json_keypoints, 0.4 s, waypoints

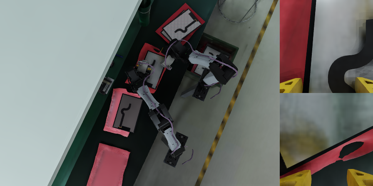R 317 -306 29, 57 -2 -82, 82 -4 57, 34. L 399 -160 23, 1 -73 -69, -99 -10 9, 50. Camera 291 136 1486, 4 -9 -99, -91 -42 0
{"right": {"points": [248.7, -303.6, 127.2, 295.0, -305.0, 13.3, 339.1, -307.2, 43.9]}, "left": {"points": [398.4, -72.9, 105.8, 364.4, -163.3, 26.5, 434.0, -156.6, 20.0]}}

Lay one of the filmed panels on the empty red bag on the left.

{"right": {"points": [247.7, -301.0, 121.9, 290.4, -302.8, 6.5, 335.9, -305.1, 36.2]}, "left": {"points": [365.2, -68.4, 108.2, 320.4, -156.8, 32.0, 389.3, -152.6, 19.1]}}
